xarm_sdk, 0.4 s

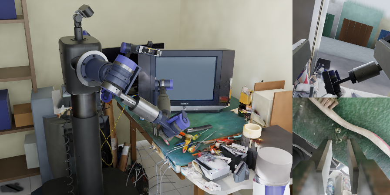R 348 -107 27, 0 -1 -100, 62 -79 0, 15. L 337 -94 525, 0 -99 14, -96 4 26, 64. Camera -344 -1654 876, 35 87 -34, 93 -38 0
right.set_servo_cartesian([348.3, -106.5, 27.2, 179.7, 0.1, 38.1])
right.set_gripper_position(144)
left.set_servo_cartesian([337.2, -93.8, 524.8, 61.6, -72.7, 27.2])
left.set_gripper_position(604)

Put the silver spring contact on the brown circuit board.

right.set_servo_cartesian([340.9, -110.7, 25.5, 179.6, 0.2, 32.9])
right.set_gripper_position(135)
left.set_servo_cartesian([335.6, -94.8, 527.8, 61.5, -72.6, 27.3])
left.set_gripper_position(602)
